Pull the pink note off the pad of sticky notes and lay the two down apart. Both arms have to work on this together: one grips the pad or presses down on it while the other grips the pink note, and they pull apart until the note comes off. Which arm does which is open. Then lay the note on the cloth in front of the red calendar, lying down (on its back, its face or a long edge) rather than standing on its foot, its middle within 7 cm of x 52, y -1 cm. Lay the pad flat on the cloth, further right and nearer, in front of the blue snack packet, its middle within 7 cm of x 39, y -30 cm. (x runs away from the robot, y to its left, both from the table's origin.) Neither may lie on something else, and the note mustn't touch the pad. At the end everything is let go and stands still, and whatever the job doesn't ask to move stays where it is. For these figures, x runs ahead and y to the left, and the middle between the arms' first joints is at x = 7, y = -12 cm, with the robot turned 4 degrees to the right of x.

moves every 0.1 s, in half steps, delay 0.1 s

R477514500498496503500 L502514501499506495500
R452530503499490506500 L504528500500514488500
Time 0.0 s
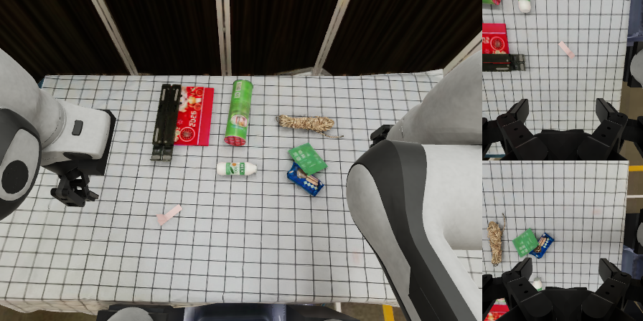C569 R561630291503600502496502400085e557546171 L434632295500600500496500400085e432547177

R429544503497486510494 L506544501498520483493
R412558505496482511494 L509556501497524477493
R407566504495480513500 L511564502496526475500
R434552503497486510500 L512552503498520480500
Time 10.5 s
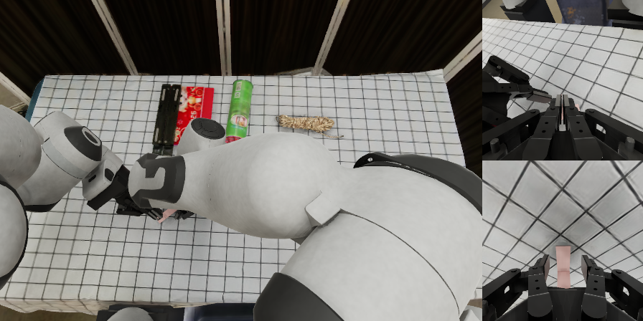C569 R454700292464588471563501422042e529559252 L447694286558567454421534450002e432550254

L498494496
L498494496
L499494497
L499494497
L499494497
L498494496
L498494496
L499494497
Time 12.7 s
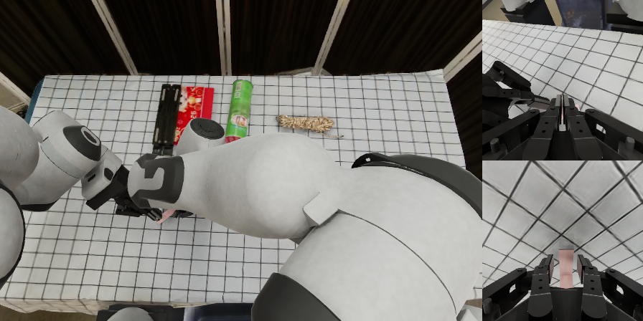C569 R453700292464589471563500422030e528559252 L447693285558566453421533449002e432549254

R502500497498498499472
R504500498498498499480
R504500498498498499483
R504500498498498499483
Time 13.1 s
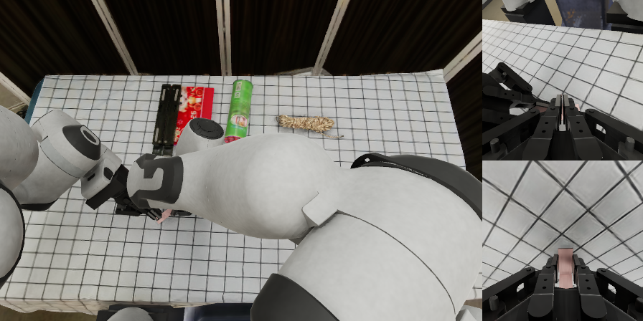C569 R453700292464589471563501422017e528559252 L447693285558566453421533449002e432549254

R502500497498498499483
R502500497
R502500497
R502500497
R502500497
R502500497 L499500497
L499496497
L496486495
L491478495
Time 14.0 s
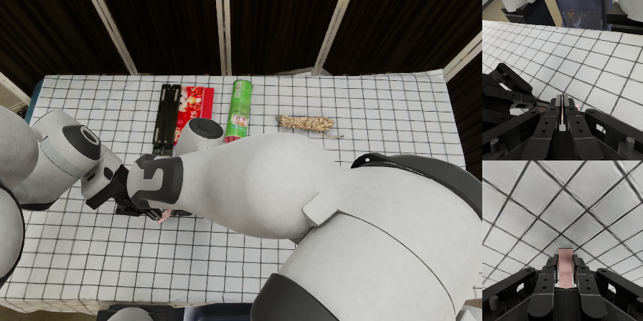C569 R453700292464589471563500423017e528559252 L447692285558566452421533449002e432549254

L490470494
L490466494
L490466494
L494470494
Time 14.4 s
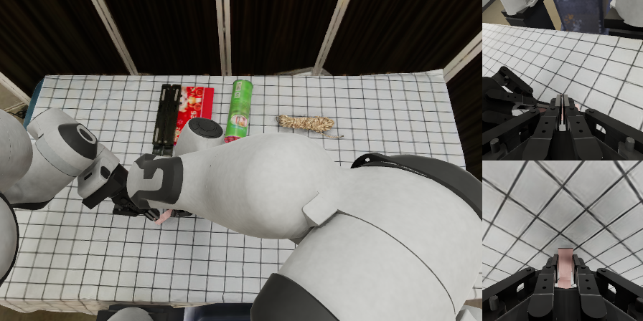C569 R453700292464589470564499423017e528559252 L446690285558565451420533449002e431548252

L495474493
L496474491
L495476488
L497480489
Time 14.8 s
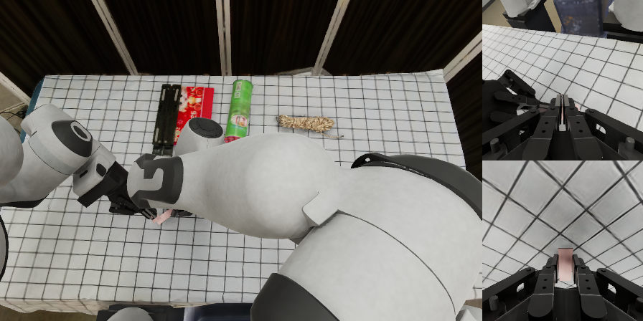C569 R453700292465589470564499423017e528559252 L445687285558565451420533450002e431547250

L500484488
L500488488
L500492488
L499492490
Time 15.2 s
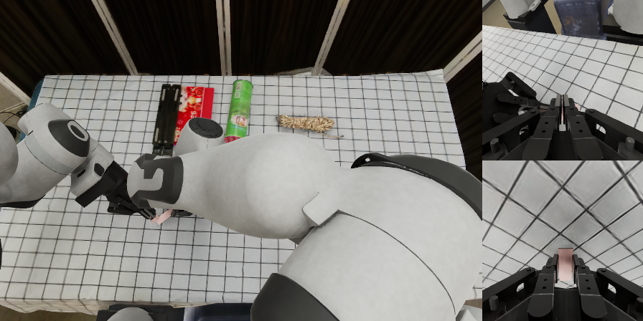C569 R453700292465589470564499423017e528559252 L445686285558566451420533450002e431546248

L501492491
L500492493
L500492493
L500492493
L500492493
L500492493
L500492493
L500494493
L500498496
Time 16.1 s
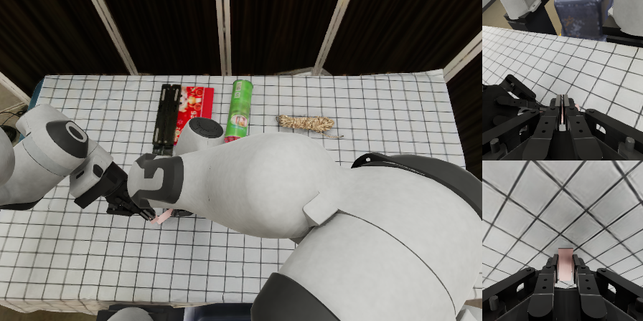C569 R453700292464589470564499423017e528559252 L445685284558566452421533449002e430546247

hold
hold
hold
hold
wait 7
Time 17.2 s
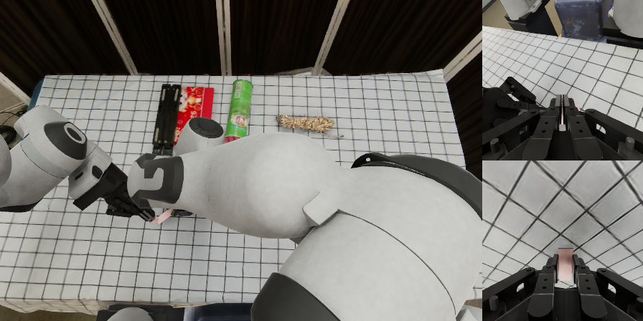C569 R453700292464589470564500423017e528559252 L445685283558566452421533449002e430545246

hold
hold
hold
R523494500 L507502508508498507498
R545488498 L513504517513496514498
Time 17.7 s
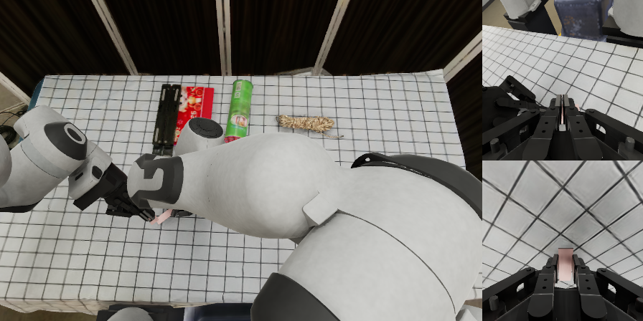C569 R453700292464589470564500423017e528559252 L444685284558566453421533449002e430545246

R574482496 L523506525520492521498
R595474492 L534502529524492526498
R593468487 L536500525522492522498
R598462483 L538498526525490521498
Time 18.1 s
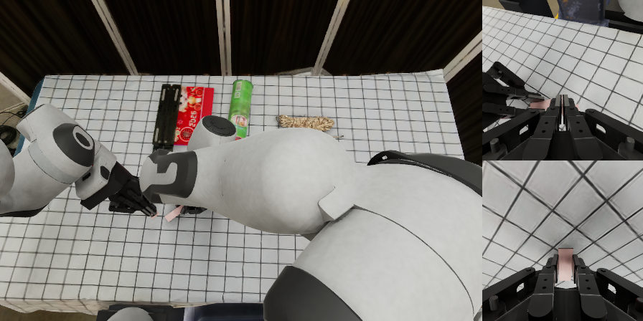C569 R460701294465589471563499422017e531558253 L445687287552575459419529450002e431544242

R598462478 L537500528526488522498
R590464476 L533502526523488520498
R596470477 L536502525525488521498
R601474477500496500490 L538502526526488522498
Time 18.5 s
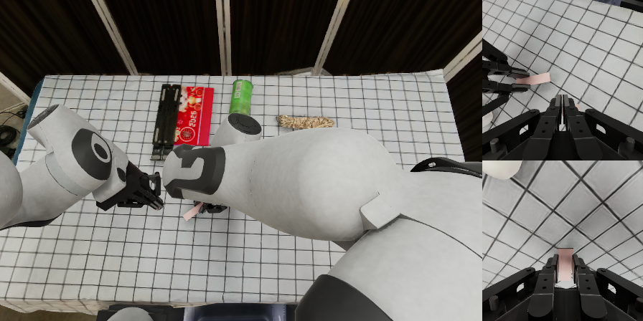C569 R474698294465589471563500422017e537553249 L449688292542587472417524450002e433541235

R592476477 L534502524523490520498
R596476477 L535502523523490520498
R598476478 L533504526524490523498
R591478479 L530504524522490522498
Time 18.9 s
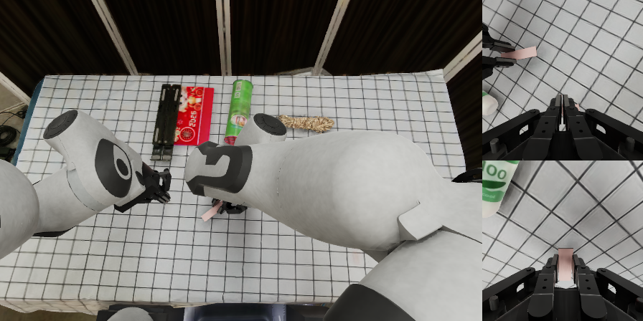C569 R485697293466590472562499422017e541551247 L452689296533593484416521450002e434540231

R595478479502496501490 L531506522522490522498
R598478478 L530506524523492525498
R589480478 L526506522521492524498
R594478478 L528508523523492525498
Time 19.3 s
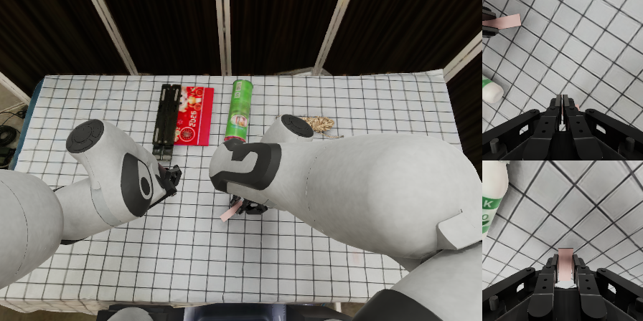C569 R499697293466590473562500422017e545548244 L456690302520598499417517447002e436540229

R598478478 L527510525523492525498
R591480479 L525514521519492523498
R594480478500494500490 L525518524519492523498
R595480479 L523522527520490525498
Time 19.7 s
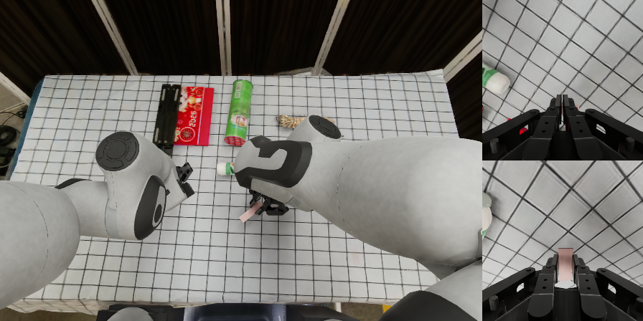C569 R511697293466590473562500422017e549547242 L459689305508599511416513447002e438540229

R585480477 L518522529521488524498
R588478479 L517524538523486527498e510518563
R591480479500496500490 L519524548529486530498e521520568
R584480479 L516526553529486530498e528522567
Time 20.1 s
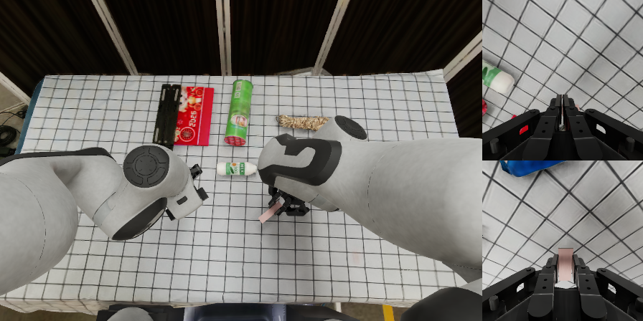C569 R525696292467591473563500422017e553545240 L463690307498598520417510446002e438541232

R582488478 L514530559534484538498e543524569
R577494478 L514532564535482543498
R557494477 L512528563532484537498
R537506480 L514538559529488533498
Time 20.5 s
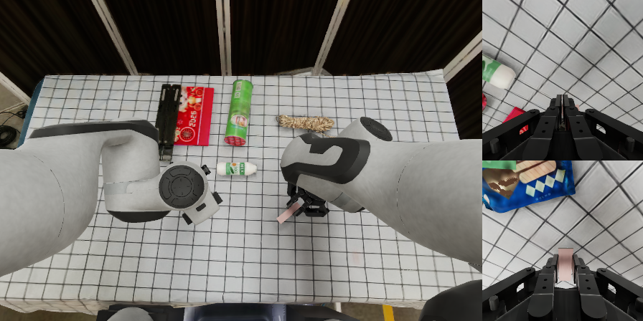C569 R536697292468591474562499422017e556545239 L465691309486594530418506443002e440542236

R520516481 L512548551523490527498
R510522483 L503550543520490525498
R508526486 L500552537515492522498
R508526491 L498546531512494519498
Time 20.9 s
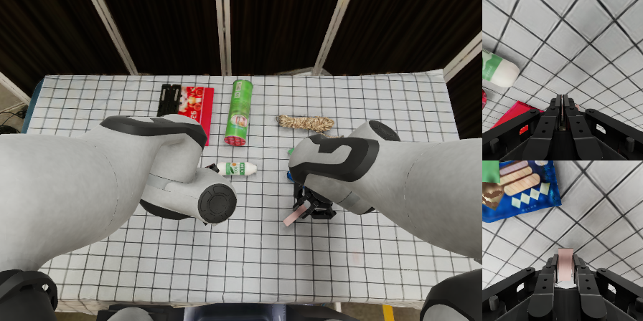C569 R541699290468591473563499422017e557545240 L467696314472587541421504439002e447545242

R505522496 L497540529512494516498
R503518499 L497536526511496513498
R502512501 L497528526509496512498
R501512503 L498526524509496512498
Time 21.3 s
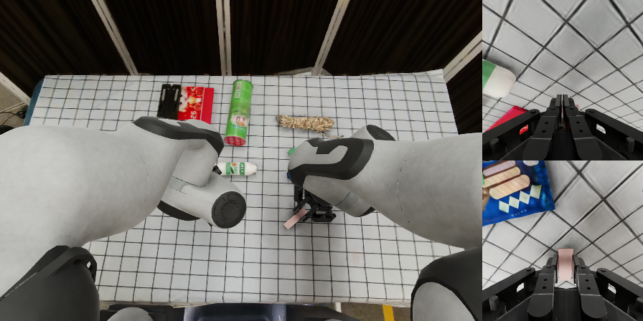C569 R541702289469591472564498423017e557547243 L467700315467584544422502438002e451548247

R499512502 L496526523509496512498
R498514503 L497526521511498513498
R498512503 L497522521509498512498
R498508503 L500518521507498511498
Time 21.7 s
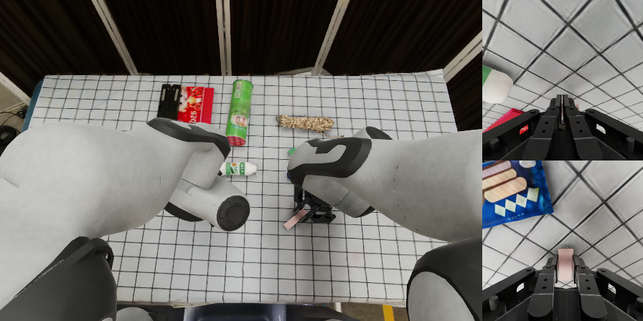C569 R542704289469591472563498423017e557548245 L467703315465582545423502437002e453549249

R498504503 L499514522507500508498
R498502503 L499510522505500507498
R498502503 L497508521505500507498
L495508520505498507498
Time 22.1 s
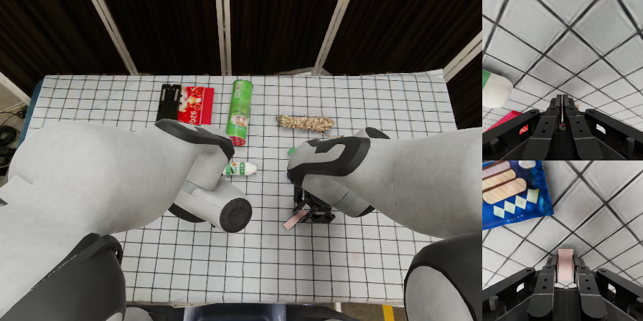C569 R542704289469591472564499423017e557548245 L467704315464581546422501437002e455550250

L495508520505498507498
L495508520505498507498
L495508520505498507498
L496508519505498507498
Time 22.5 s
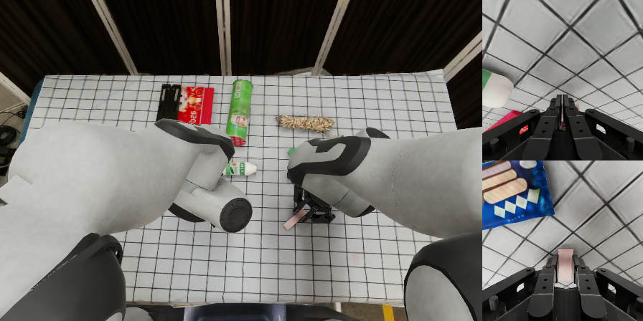C569 R541704289468591473564499423017e557548245 L468703315464581546422502437002e455550250

L498510515503500506498
L499510509
L500506507
L499504506
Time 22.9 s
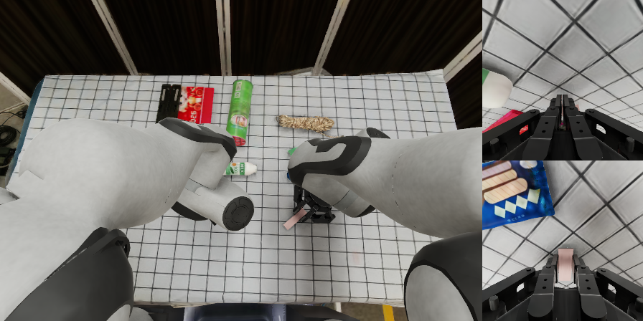C569 R541704289468591473564499423017e557548245 L467704317462580547423501437002e455551251

L499502506
L500502504
L500502504
L500502504
L500502504
L500502504
L500502504
hold
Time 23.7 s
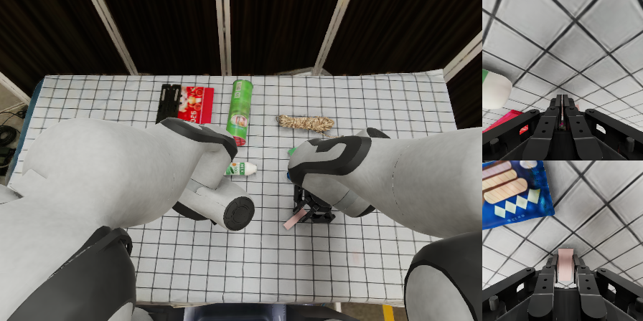C569 R541704289468591473564500423017e557548245 L467704317462580547423500437002e456552252

hold
hold
hold
hold
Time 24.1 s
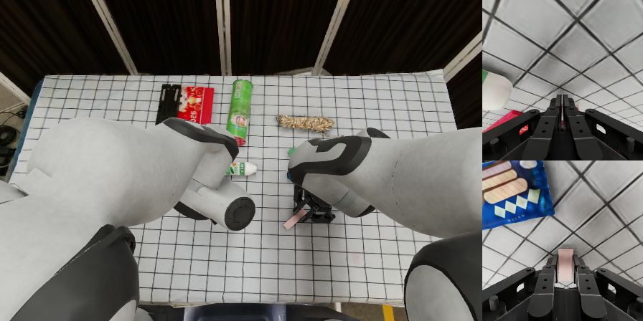C569 R541704289468591473564500423017e557548245 L467705318461579547423500437002e456552252

R499500502500500500519 L500498500500500500520
R499500502500500500519 L500498500500500500520
R499500502500500500519 L500498500500500500517
R500500500500500500511 L500498500500500500508
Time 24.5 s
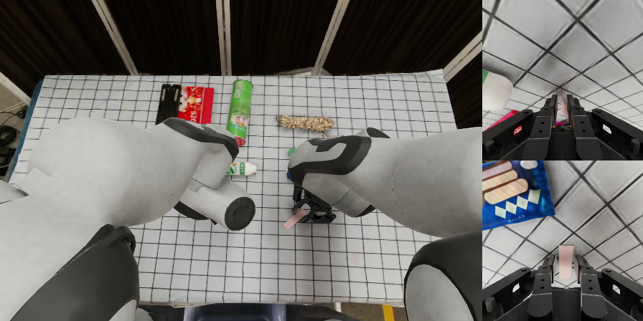C569 R541704290468591473564500423029e557548246 L467705318461579547423500437018e456552252

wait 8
R498492499 L502492497
R498484499 L503486495
R498468499 L507470488
R498450499 L510456483
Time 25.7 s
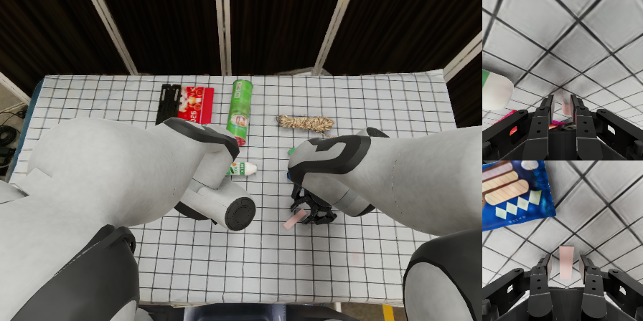C569 R541704290468591473564500423036e557548245 L467704318462579548422500437022e456552251

R499426497 L516434472
R501404491 L517416463
R503392488 L516402456
R503386483 L515396453
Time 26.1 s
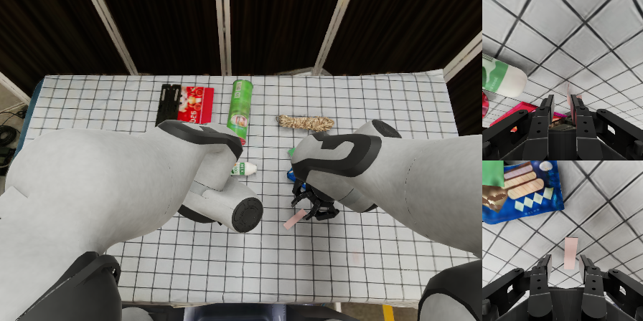C569 R541697292467591474564502424036e557545240 L471698316462579548423501436022e454548246

R503414479 L504420461
R504442477 L496448467
R505470475496502495500 L489474475
R506488473496502495500 L486490480
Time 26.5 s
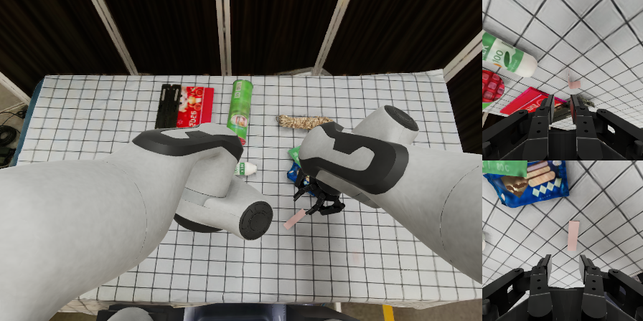C569 R541686293466591475564503424036e558541229 L474688314462578549423502437022e450544237

R507494476494502494500 L488496484
R508494479494502494500 L490496485
R507492483496502495500 L491496488
R506492485496502495500 L491496488
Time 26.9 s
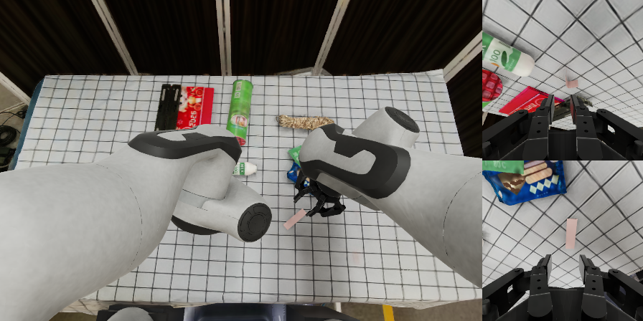C569 R541685292466591475564503424036e558541228 L473687313462578549423502437022e449543236

R506492485496502495500 L491496488
R506492485496502495500 L491496488
R506492485496502495500 L493496489
R506492485496502495500 L494494490
R505492484 L494494494
R503492488 L496494495
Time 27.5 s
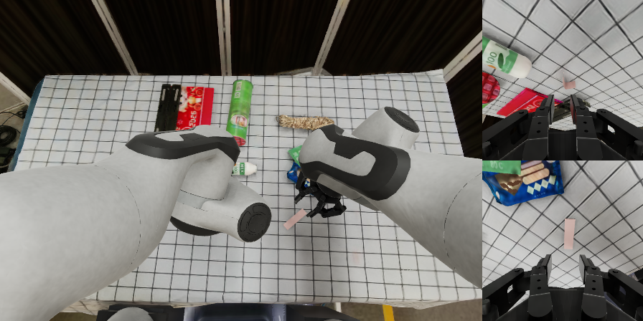C569 R541685291467591474564501423036e558541227 L473687312461579548423500437022e449543235

R501494491 L496494495
R500496496 L498496496
R499496497 L497496498
L497496498
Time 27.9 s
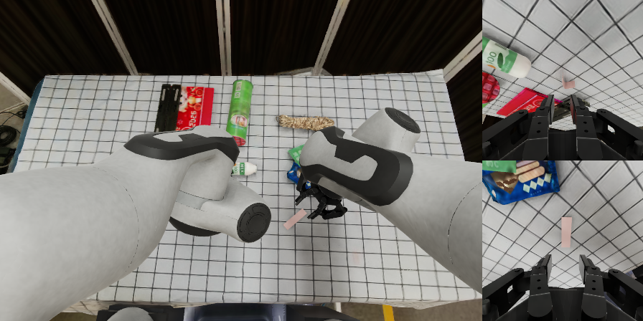C569 R541685290468591474564500423036e558541226 L473687311461579548423500437022e448543235

L497496498
L497496498
L497496498
L497496498
L497498498
hold
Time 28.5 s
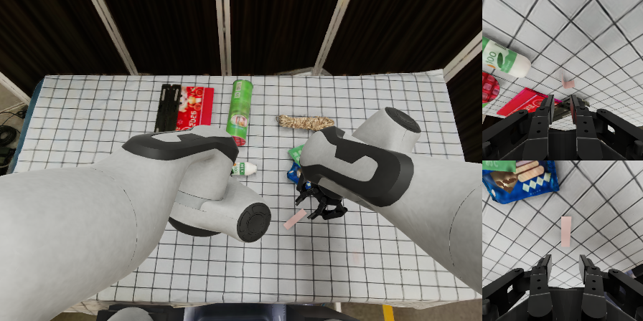C569 R541684290468591473564500423036e558540226 L473687311461579548422500437022e448543234

hold
hold
hold
hold
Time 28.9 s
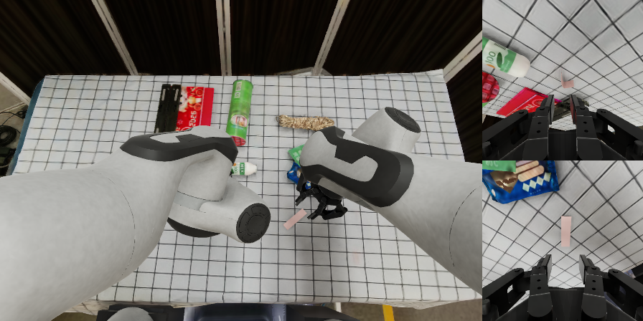C569 R541684290468591473564500423036e558540226 L472686311461579548422500437022e448542234

hold
hold
hold
hold
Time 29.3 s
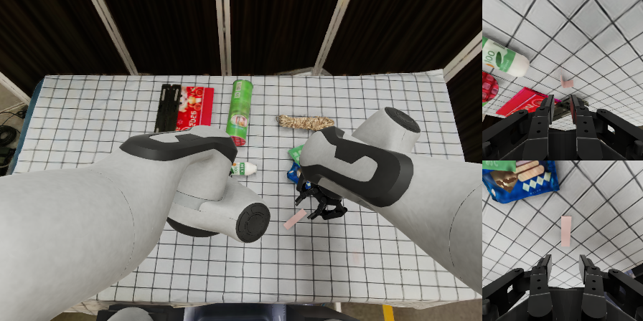C569 R541684290468591473564500423036e558540226 L472686311461579547423500437022e448542234

hold
hold
hold
hold
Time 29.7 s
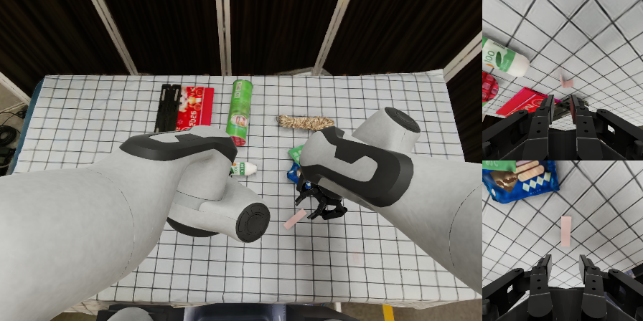C569 R541684290468591473564500423036e558540226 L472686311461579547423500437022e448542234

hold
hold
hold
hold
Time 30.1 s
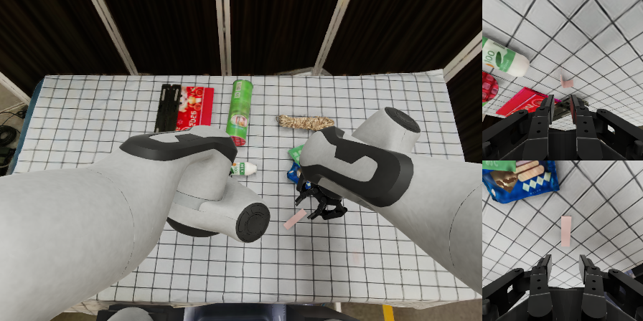C569 R541684290468591473564500423036e558540226 L472686311461579547423500437022e448542234

done
